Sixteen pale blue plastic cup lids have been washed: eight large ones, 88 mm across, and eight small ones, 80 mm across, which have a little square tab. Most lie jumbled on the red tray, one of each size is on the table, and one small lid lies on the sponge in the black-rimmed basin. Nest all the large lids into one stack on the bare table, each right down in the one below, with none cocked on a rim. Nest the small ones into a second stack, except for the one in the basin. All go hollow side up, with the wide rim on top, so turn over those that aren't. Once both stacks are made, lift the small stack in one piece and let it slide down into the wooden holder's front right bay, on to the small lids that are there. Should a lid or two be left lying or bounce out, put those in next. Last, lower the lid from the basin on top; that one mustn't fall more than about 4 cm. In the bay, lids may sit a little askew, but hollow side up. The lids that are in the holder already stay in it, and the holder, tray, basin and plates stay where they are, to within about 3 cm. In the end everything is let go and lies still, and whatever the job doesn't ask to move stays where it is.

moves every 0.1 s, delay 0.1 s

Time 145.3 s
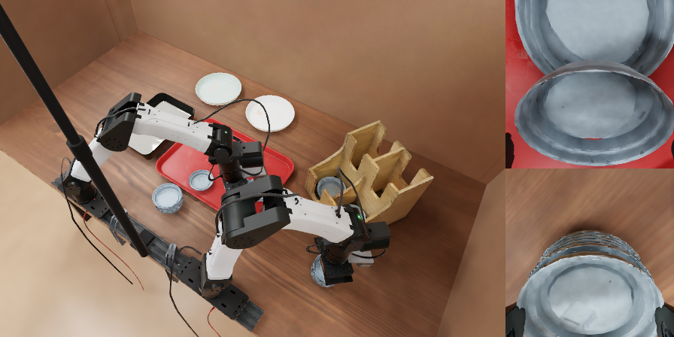C555 R549729334498600501513502401079 L488730398514599506531501405095

R502500500499500500517 L502490500
R509484501500500496509 L502499500
R516468501500500493500 L502508500
R515452501500500493500 L502515500
R511443501500500494500 L501520500
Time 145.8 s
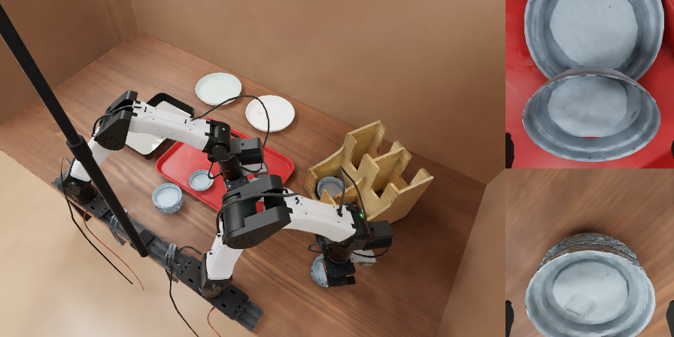C555 R551725335497600501513502401095 L490727398518598506531500405095

R503448500500500496500 L498520500
R498458499500500498500 L497519500500500503500
R498473499 L495519500500500504500
R501481500500500496500 L495518500500500504500
R504484500500500495500 L496518500500500504500
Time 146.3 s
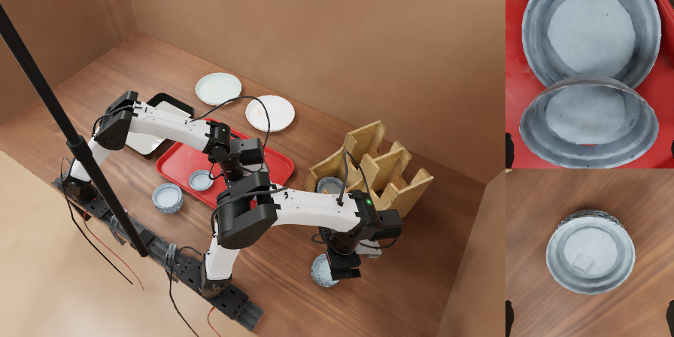C555 R549714334494600501513502401095 L490728398519598506531499405095

R503485500500500495500 L496518500500500504500
R503485500500500495500 L496517500500500504500
R503485500500500496500 L496517500500500504500
R503487500500500496500 L497513500
R503492500 L499507500
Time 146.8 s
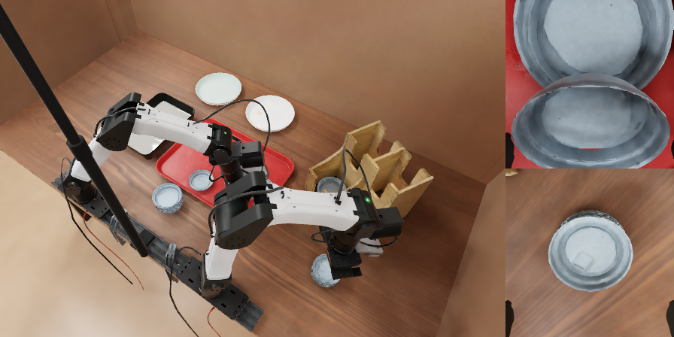C555 R550711335498600501513502401095 L489732398516599506531501405095

R501497500 L500501500500500500495
L501499500500500499495
L500500500500500500494
L500499500500500500494
L504482500500500497494
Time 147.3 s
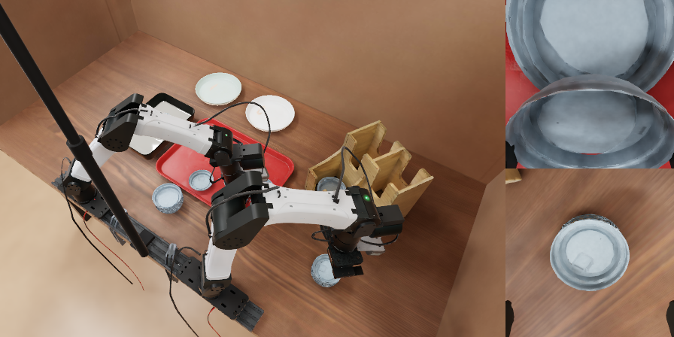C555 R550710334499600501513501401095 L489733398516599506531501405088

L509465500500500493494
L496451498500502495495
L484437497500503496495
L461434494500508499507
L441443491500513502500
